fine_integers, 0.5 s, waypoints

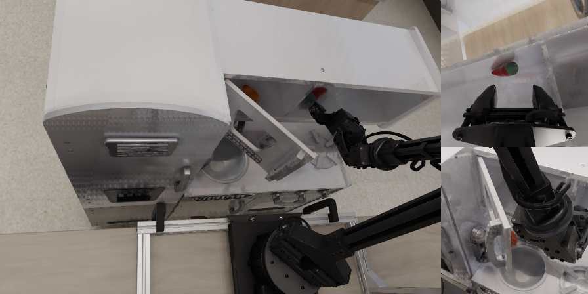R 284 -158 278, 86 -15 -49, 28 94 21, 49. Camera -10 250 729, 40 -31 -86, -9 -95 30
28428,-15813,27775,4296,20379,384,4860

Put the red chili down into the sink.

31107,-18696,26879,5704,19373,-525,4938
